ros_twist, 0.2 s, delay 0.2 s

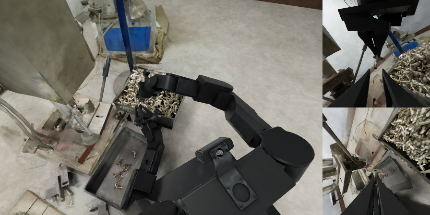R 562 43 473, 40 56 -72, -7 -77 -63, 5. L 519 62 439, 95 5 31, 22 -79 -57, 27. Camera 40 187 1146, 49 -27 -83, -48 -88 0

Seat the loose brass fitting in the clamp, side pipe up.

right_twist: {linear: {x: 0.000, y: 0.000, z: 0.000}, angular: {x: 0.00, y: 0.00, z: 0.00}}
right_gripper: {position: 0.000}
left_twist: {linear: {x: 0.022, y: 0.001, z: 0.006}, angular: {x: 0.00, y: 0.00, z: 0.00}}
left_gripper: {position: 0.028}
